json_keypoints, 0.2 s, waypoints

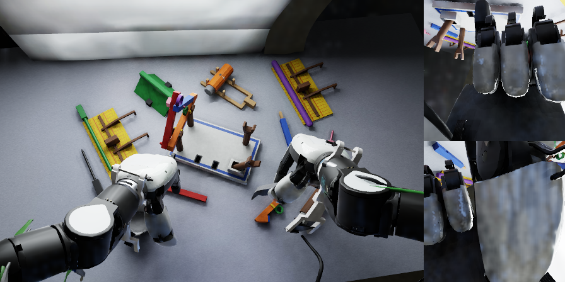R 340 -88 99, -8 65 -76, -81 40 43, 12, tips 24 92 78, 27 57 84, 23 74 8, 40 72 -2, 58 70 -13. L 312 108 79, -28 -63 -73, 95 -6 -31, 90, tips 31 -132 70, 34 -18 82, 15 -76 6, 30 -74 -6, 46 -72 -18. Camera 166 40 744, 40 -2 -92, -6 -100 0
{"right": {"points": [349.3, -165.9, 189.5, 352.7, -94.4, 91.8, 326.6, -81.4, 105.8], "thumb": [23.6, 91.5, 78.1], "index": [27.2, 56.7, 83.6], "middle": [23.1, 74.4, 8.0], "ring": [40.5, 72.0, -2.4], "little": [57.7, 69.6, -13.0]}, "left": {"points": [345.6, 183.1, 166.2, 363.9, 104.1, 62.2, 260.0, 111.2, 96.2], "thumb": [30.7, -132.0, 70.1], "index": [33.7, -18.5, 81.7], "middle": [14.9, -75.9, 5.7], "ring": [30.1, -74.2, -5.6], "little": [45.5, -72.4, -17.9]}}

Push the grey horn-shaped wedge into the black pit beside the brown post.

{"right": {"points": [365.2, -175.3, 186.2, 369.6, -104.9, 88.6, 352.3, -97.4, 95.3], "thumb": [23.6, 91.6, 78.1]}, "left": {"points": [345.4, 181.3, 165.8, 366.3, 101.0, 61.5, 256.3, 109.0, 97.9], "thumb": [30.7, -131.9, 70.1], "index": [33.7, -18.6, 81.7]}}
